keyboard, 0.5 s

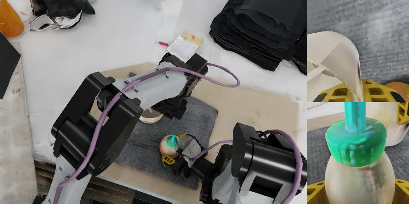R 59 739 166, -72 33 61, 65 1 76, 62. L 34 701 271, -11 99 5, 88 13 -47, 6. Camera 777, 0 92 40, 100 0 0

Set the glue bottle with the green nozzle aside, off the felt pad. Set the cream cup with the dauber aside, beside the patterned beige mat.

R> d6 r42 w4 e1 x5 L> a11 r34 w3 x4
